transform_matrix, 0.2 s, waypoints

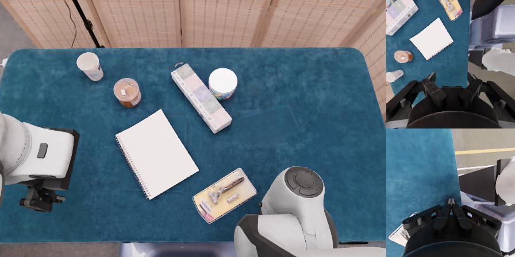R 250 -225 31, -25 -3 -97, -96 12 25, 1. L 325 254 300, -3 0 -100, -100 -1 3, 85. Camera 253 -14 826, 34 2 -94, 6 -100 0
right matrix: -0.109 -0.961 -0.255 0.250 -0.992 0.121 -0.031 -0.225 0.061 0.249 -0.966 0.031; gripper: 0.001
left matrix: 0.013 -1.000 -0.026 0.325 -1.000 -0.013 -0.005 0.254 0.004 0.026 -1.000 0.300; gripper: 0.085

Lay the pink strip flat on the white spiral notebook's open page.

right matrix: -0.106 -0.960 -0.261 0.247 -0.992 0.118 -0.032 -0.223 0.062 0.255 -0.965 0.066; gripper: 0.000
